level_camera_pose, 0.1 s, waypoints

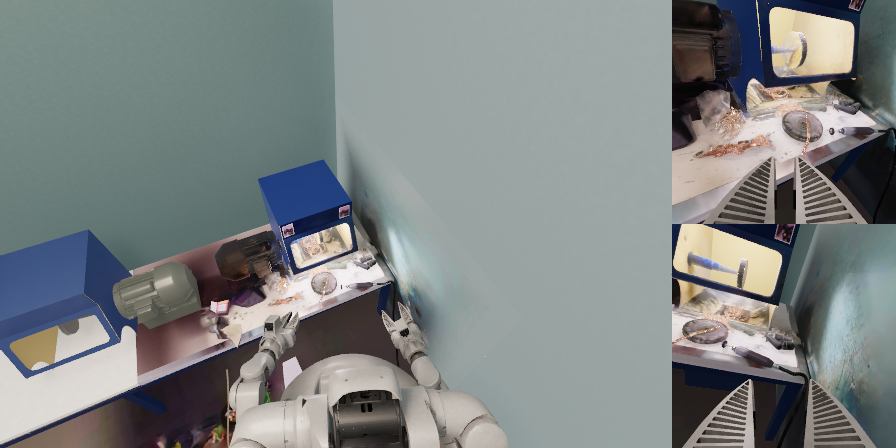R 191 1174 559, -20 42 89, 89 -29 34, 59. L -191 1178 543, 21 54 81, 97 -19 -12, 20. Camera 1322, -2 76 65, 100 2 0
R548794390480542589589471534059 L452795386521554581597481488020

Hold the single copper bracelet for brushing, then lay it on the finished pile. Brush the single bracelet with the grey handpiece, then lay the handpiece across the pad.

R541800402473550582582468547060 L459802397528561575596487475020
